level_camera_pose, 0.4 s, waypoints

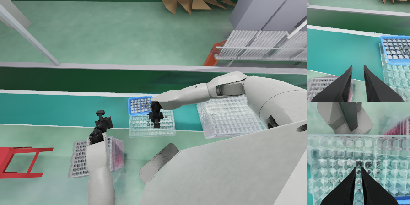R 13 846 244, 2 94 -34, -100 0 -6, 15. L -337 757 253, -10 65 76, 99 0 13, 29. Base. Head -38 63. Camera 900, -1 89 45, 100 1 0
R503711311502594466400500494015 L416689313490565576599500513029 B500500500 E500500

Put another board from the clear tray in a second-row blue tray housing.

R503714311503594465400500493014 L415689313490565576599499514030 B500500499
